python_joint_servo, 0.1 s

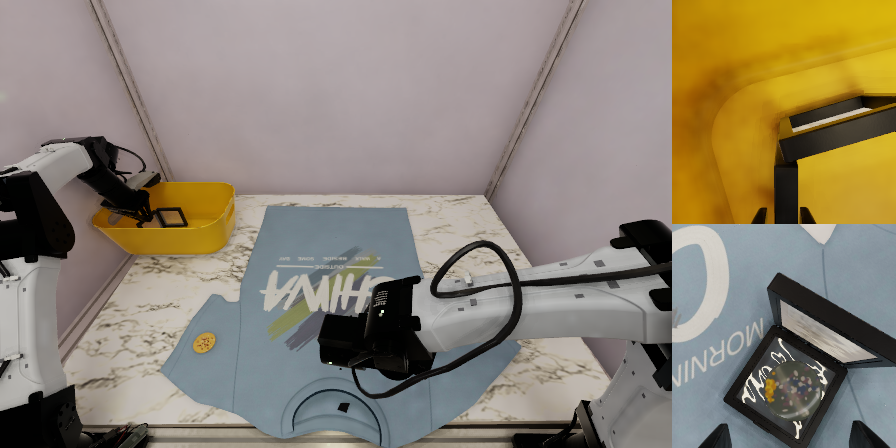R joints 76 108 75 -69 36 109, 168 -138 71, 53 -31 -79, -50 -87 1, 59. L joints 17 143 135 -67 11 29, 525 539 74, 31 -9 -95, -22 -97 2, 15. Camera -85 -1 561, 77 -1 -64, 0 -100 1
right.servo_j([1.335, 1.890, 1.314, -1.211, 0.623, 1.909])
right.gripper.move(0.059)
left.servo_j([0.302, 2.491, 2.350, -1.170, 0.193, 0.511])
left.gripper.move(0.015)

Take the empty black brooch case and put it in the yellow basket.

right.servo_j([1.295, 1.908, 1.232, -1.088, 0.627, 1.860])
left.servo_j([0.304, 2.480, 2.367, -1.201, 0.184, 0.507])
left.gripper.move(0.036)
